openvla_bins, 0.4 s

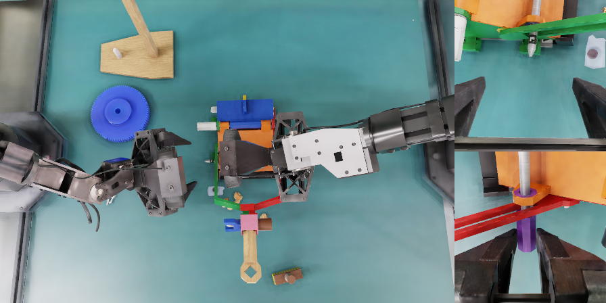R 120 12 751, 10 5 99, -4 -100 6, 14. L -74 24 752, 65 -15 75, 15 99 7, 70. Camera 792, -5 -22 -97

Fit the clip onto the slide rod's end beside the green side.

128 128 128 128 129 128 95 128 128 128 128 128 128 244
